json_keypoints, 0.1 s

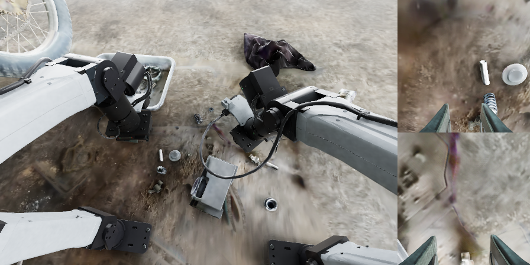R 289 -76 87, 25 21 -95, 71 -70 3, 44. L 246 209 110, 0 0 -100, 12 -99 0, 28. Camera 52 -2 562, 44 10 -89, 11 -99 -5
{"right": {"points": [259.8, -101.0, 200.5, 266.3, -53.5, 85.9, 312.2, -98.4, 87.9]}, "left": {"points": [245.9, 209.2, 229.7, 248.5, 185.7, 109.6, 242.8, 233.0, 109.7]}}

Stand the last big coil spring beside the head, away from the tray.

{"right": {"points": [260.8, -84.0, 188.9, 273.5, -28.1, 78.5, 317.1, -76.6, 78.2]}, "left": {"points": [245.9, 209.2, 229.8, 248.5, 185.4, 109.7, 242.7, 233.4, 109.8]}}
